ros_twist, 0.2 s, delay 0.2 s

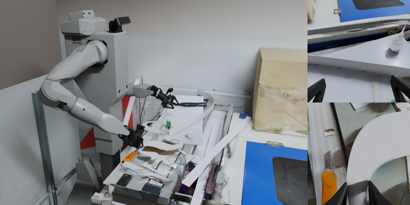R 371 -281 63, 16 69 -71, 96 -28 -6, 28. L 456 218 157, 89 -18 -41, -20 -98 -1, 89. Camera 953 -1662 890, -32 88 -34, 94 34 0

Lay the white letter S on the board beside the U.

right_twist: {linear: {x: -0.002, y: 0.066, z: 0.086}, angular: {x: -0.04, y: 0.02, z: 0.18}}
right_gripper: {position: 0.000}
left_twist: {linear: {x: 0.048, y: -0.056, z: 0.029}, angular: {x: 0.10, y: 0.12, z: -0.66}}
left_gripper: {position: 0.080}
